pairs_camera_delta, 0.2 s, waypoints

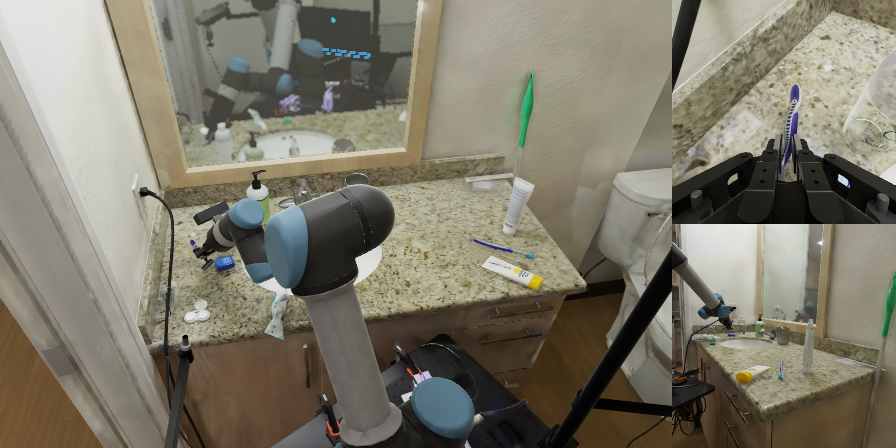R -361 79 1331, -55 36 75, 64 -39 66, 10. Camera 995, 0 -76 -65

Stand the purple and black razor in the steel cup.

position x=+30 y=-8 z=-15 rotation rx=-0.3 ry=-0.1 rz=-6.4 grip=-10
